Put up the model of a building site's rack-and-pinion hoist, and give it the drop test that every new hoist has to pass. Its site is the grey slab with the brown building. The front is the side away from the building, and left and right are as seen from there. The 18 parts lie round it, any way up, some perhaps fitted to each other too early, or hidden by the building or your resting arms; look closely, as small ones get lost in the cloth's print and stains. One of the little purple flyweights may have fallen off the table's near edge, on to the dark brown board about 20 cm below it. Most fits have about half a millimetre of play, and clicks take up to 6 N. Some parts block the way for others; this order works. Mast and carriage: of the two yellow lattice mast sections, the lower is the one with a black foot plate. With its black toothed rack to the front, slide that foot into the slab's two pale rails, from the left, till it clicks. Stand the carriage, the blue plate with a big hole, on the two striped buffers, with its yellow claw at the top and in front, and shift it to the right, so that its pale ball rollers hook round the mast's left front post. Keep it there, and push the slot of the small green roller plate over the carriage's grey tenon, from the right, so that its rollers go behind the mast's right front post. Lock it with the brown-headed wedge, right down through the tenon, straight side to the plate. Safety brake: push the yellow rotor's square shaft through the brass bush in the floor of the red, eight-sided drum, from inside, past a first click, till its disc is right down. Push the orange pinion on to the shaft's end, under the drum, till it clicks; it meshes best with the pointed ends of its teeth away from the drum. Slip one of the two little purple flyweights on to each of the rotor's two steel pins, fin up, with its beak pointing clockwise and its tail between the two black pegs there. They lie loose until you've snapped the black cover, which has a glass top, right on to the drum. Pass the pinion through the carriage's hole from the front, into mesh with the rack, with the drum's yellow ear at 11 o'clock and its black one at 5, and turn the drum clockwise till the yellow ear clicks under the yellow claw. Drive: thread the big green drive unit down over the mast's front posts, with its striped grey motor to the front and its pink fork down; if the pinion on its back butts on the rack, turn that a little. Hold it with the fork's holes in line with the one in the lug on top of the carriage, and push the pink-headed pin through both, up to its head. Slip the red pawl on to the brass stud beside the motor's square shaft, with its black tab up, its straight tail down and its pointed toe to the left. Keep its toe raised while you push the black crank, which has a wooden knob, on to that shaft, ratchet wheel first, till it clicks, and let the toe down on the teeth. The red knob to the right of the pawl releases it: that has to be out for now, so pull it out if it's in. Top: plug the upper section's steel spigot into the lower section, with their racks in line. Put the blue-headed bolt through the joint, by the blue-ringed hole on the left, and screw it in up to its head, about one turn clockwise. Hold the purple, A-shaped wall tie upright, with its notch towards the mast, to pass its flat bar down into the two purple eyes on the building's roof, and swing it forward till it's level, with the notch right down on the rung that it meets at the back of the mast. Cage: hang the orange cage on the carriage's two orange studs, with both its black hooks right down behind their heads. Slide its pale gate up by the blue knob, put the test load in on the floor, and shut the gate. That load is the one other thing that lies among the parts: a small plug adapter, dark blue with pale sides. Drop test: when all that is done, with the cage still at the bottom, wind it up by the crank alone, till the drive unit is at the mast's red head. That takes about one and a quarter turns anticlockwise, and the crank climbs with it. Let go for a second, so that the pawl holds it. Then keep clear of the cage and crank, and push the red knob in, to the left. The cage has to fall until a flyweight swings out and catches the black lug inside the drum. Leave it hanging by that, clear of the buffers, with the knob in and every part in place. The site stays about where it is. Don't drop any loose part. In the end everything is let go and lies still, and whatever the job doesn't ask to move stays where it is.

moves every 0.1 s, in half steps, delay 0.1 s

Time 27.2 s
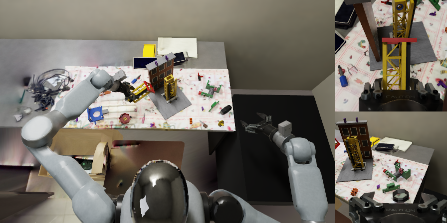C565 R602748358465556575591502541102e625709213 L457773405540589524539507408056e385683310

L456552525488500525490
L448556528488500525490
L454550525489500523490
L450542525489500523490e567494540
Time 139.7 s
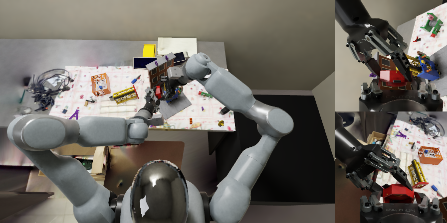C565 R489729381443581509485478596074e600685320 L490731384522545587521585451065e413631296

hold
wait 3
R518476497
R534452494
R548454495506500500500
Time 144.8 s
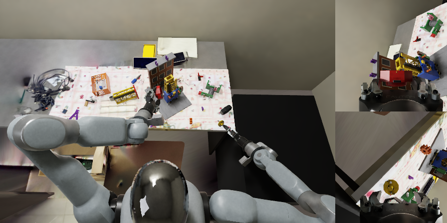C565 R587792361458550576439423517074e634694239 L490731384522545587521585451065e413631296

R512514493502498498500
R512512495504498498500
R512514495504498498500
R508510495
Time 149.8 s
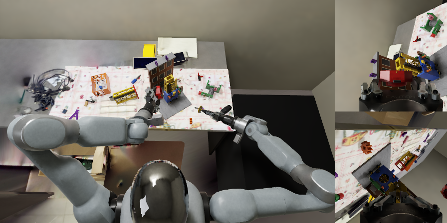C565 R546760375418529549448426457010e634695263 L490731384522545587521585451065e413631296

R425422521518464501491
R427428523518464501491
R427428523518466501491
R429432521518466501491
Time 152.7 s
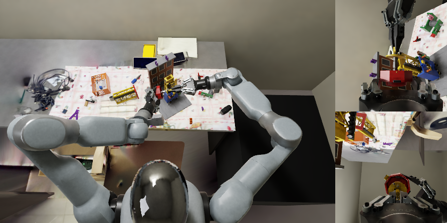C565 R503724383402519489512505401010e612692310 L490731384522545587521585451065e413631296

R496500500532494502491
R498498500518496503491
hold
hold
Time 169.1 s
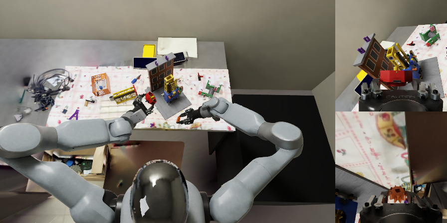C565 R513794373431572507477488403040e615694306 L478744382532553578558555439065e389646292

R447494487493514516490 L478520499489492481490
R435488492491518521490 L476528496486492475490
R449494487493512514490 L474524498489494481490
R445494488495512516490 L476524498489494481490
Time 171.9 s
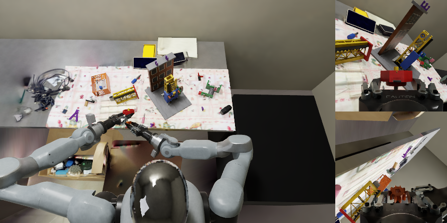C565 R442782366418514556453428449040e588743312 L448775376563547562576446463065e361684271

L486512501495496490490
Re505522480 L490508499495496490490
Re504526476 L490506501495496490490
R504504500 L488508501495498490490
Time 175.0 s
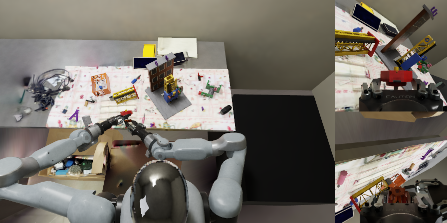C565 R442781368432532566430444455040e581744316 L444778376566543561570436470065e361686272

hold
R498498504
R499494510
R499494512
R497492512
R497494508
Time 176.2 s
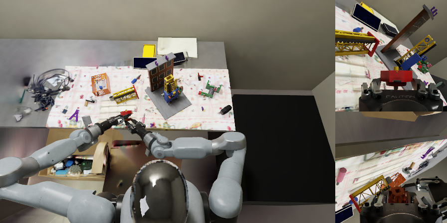C565 R442780370432532566430444455040e581743316 L444778376566543561570436470065e361686272

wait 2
R498498504
R499496508
R499494510
R499494508
R499492510500502498490
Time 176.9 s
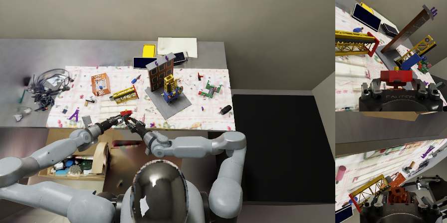C565 R442780371432532566430444455040e581743317 L444778376566543561570436470065e361686272

R499492512
R499494508
hold
hold
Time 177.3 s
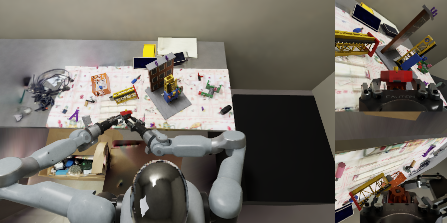C565 R442779373433533566430444456040e580742318 L444778377566543561570436470065e361686272

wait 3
R500500500500500500514
R500500498500500500512
R500500498500500500510
R500504496
R500504496
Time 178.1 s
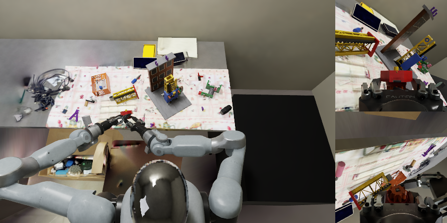C565 R442778373433532567430445456051e581742317 L444778376566543561570435470065e361686272

R500504496
R500504496
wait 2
R519494481
R538484461
R540484463497494492500
R532486472495490486500
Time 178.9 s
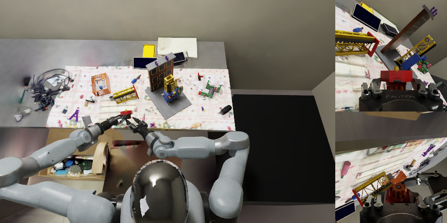C565 R446777368433534566429445456051e585740316 L444778376566543561570435470065e361686272

R530484494495486480500
R526488502492482474500
R525486512494480472500
R523488511494480472500
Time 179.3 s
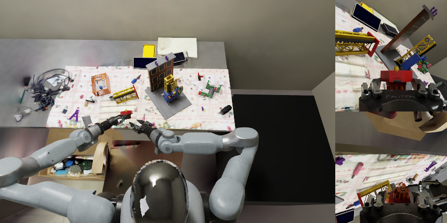C565 R452777365433549555426455450051e591731318 L444778376566543561570435470065e361686272

R525492512494482472500
R525494514494482472500
R525496516494482472500
R525498516494482472500
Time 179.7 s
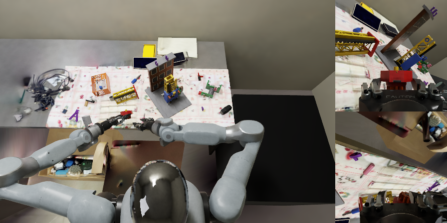C565 R457778366438566542426467442051e591719323 L444778376566543561570435470065e361686272

R523500515494482472500
R523502513494482472500
R525508510492480472500
R525512512492480470500e466420528
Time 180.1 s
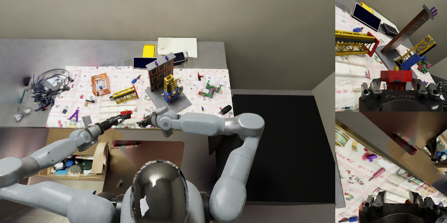C565 R462780367448580529429479433051e588709327 L444778376566543561570435470065e361686272

R525514514492482470500e456410529
R529512516494482470500
R535524516494484472500
R537532516494486474500e445400514
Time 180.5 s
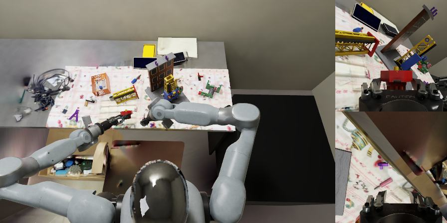C565 R466783367463591517436488424051e580695332 L444778376566543561570435470065e361686272

R529520514497492484500e456410507
R527516520502498494500
R525524510
R524528502e496476496
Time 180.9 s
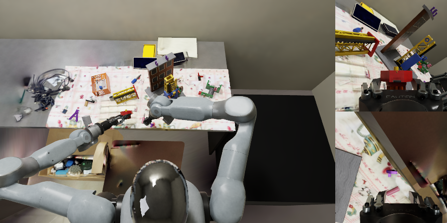C565 R471788370471595514440493420051e573683333 L444778376566543561570435470065e361686272

R518522503e488462497
R518514507
R512512503
R510512501e486472499
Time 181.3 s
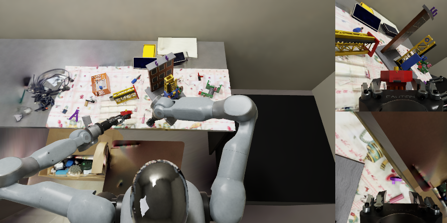C565 R475793370471595513440493420051e572680333 L444778376566543561570435470065e361686272

R510512501e482464497
R514508505
R510508505
R506506502
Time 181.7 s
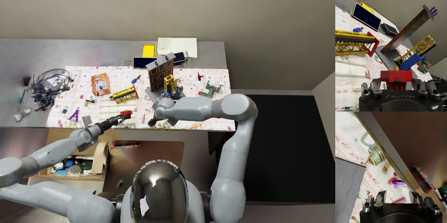C565 R477795370471595513440492420051e570676333 L444778376566543561570435470065e361686272

R504502502e492488499
Re492486499
hold
hold
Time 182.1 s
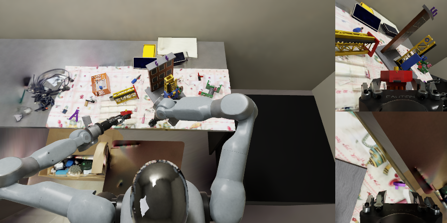C565 R477796371471595513440492420051e569675333 L444778376566543561570435470065e361686272

hold
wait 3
R494518502500500500470
R490532505500500500470
R492536503498500500480
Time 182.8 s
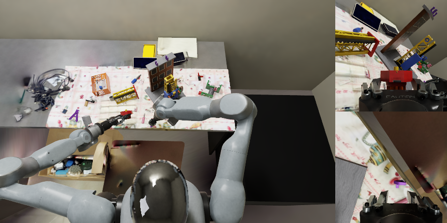C565 R476797371470595514440492421034e569675333 L444778376566543561570435470065e361686272

R496526502498500500495
R496520502e482502505
R496520500e480500503
R498518502
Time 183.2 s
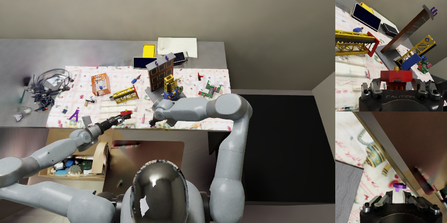C565 R475803372470595512440491421022e565678335 L444778376566543561570435470065e361686272

R496514504
R496516500
R496518500
R498514498
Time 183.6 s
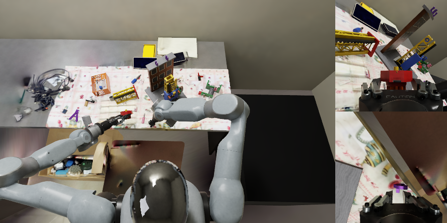C565 R474805373470595513440492421022e563679335 L444778376566543561570435470065e361686272

R500508498
hold
hold
R500504498
R500504498
hold
R500502496
R500502496
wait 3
R500502498500500500478
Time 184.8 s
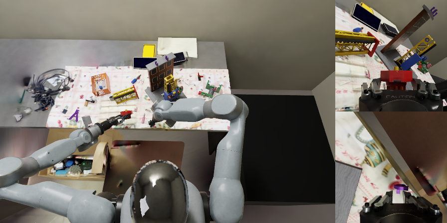C565 R474806373470595513440492421022e563680335 L444778376566543561570435470065e361686272

R500502498500500500478
R500500498500500500487
R500500500500500500493
R500500500500500500493
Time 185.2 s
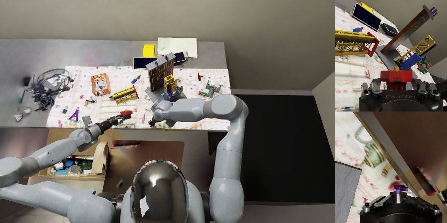C565 R474806373470595513440492421008e563680335 L444778376566543561570435470065e361686272

R500500500500500500493
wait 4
R500480500
R500458500502500502493
R501460508515498511493
R503474510525496520493
R508488495526496522493
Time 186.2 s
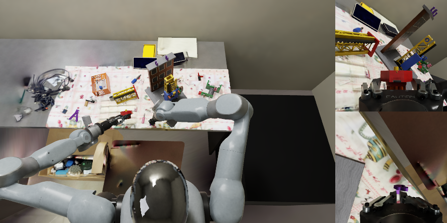C565 R474801374465592520441495420008e568678334 L444778376566543561570435470065e361686272

R509492491526498522493
R507494491524502522493
R509496491524504522493
R508496493524504522493
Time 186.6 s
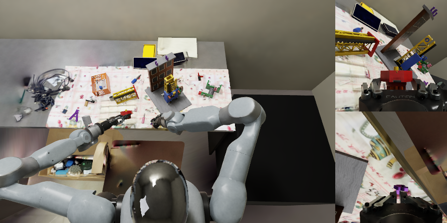C565 R475798375450578537441501419008e579682331 L444778376566543561570435470065e361686272

R509498491522506523493
R510498495524508522493e537554488
R510500495524510522493e529560490
R508504495522510523493
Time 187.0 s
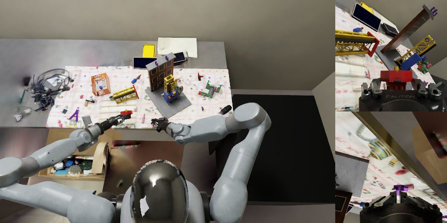C565 R476796375440560553437506423008e587691329 L444778376566543561570435470065e361686272

R506504498522510523493
R508508503521512521493
R509510507521514521493
R503512510523514521493e503598482
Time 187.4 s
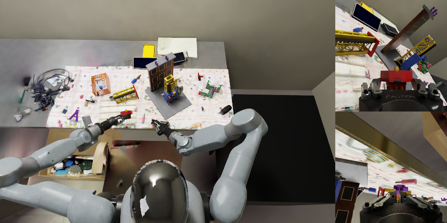C565 R477795375436538567430508429008e588704328 L444778376566543561570435470065e361686272

R501516510523512521493e506608472
R507514512513510513493
R507512514509508507493
R497498516513506511493e506562474
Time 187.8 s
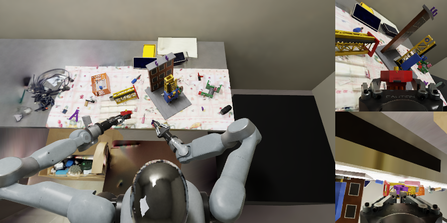C565 R477798376438522575424509435008e588721324 L444778376566543561570435470065e361686272

R497508514515506511493e510576463
R507514516511510509493
R505508512504506506493
R498498506e503512490
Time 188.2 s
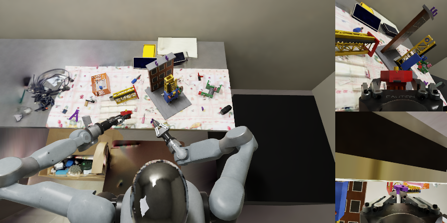C565 R477799378440511579421508439008e588732319 L444778376566543561570435470065e361686272

R501494508e507506491
R504496506
R502496506
R502498506
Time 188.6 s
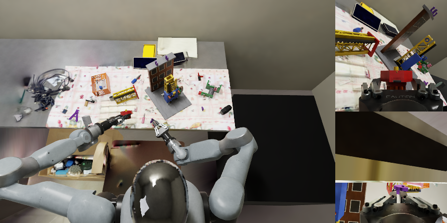C565 R476799378440510579421508439008e589734318 L444778376566543561570435470065e361686272

R502498504
R502496504
R502496504
R502496506
R502496506
R502496504
R502496504
R502502506
R503506508500500496493
R503510510498500496493e515516481
R501508510498500496493e519520477
R509506509
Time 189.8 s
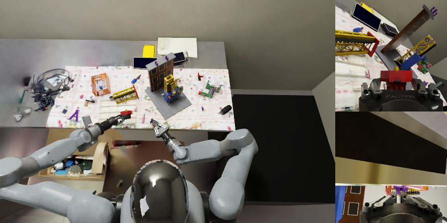C565 R476801378440513579422509438008e590735317 L444778376566543561570435470065e361686272

R504498506
R502498504
R502498504
R502498504
R502498504
R502498504
R502498504
R502498504
hold
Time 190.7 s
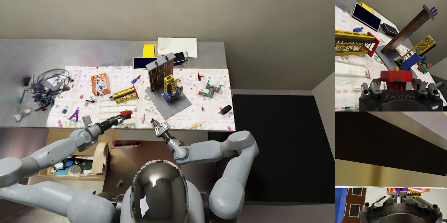C565 R477801379440513579421509439008e591736315 L444778376566543561570435470065e361686272

hold
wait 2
R500498502500500500514
R502496504502500500510
R502498504502500500507
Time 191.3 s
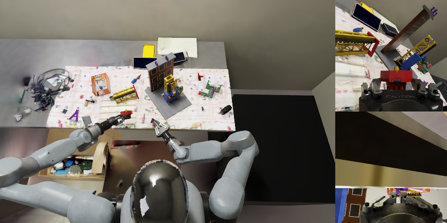C565 R477801379440513579421509439012e591736315 L444778376566543561570435470065e361686272

Re507510489
Re507510489
hold
hold
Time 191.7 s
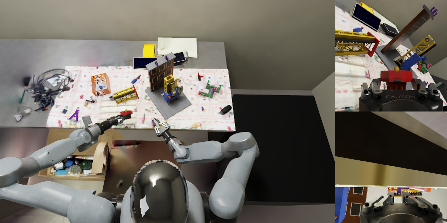C565 R477801380440513579421510439016e592737314 L444778376566543561570435470065e361686272

hold
R517498477500500500513
R529494460500500500513
R524500462498500500509
